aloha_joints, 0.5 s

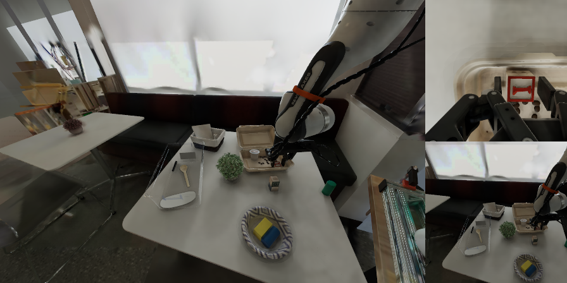R joints -14 30 -4 -140 13 170 19, 431 -160 34, -1 1 -100, 76 65 0, 46. Camera 334 401 518, 56 -62 -56, -77 -63 -7
[-0.240, 0.522, -0.077, -2.449, 0.221, 2.960, 0.328, 0.53]

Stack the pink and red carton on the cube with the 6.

[-0.236, 0.527, -0.078, -2.450, 0.221, 2.975, 0.330, 0.07]
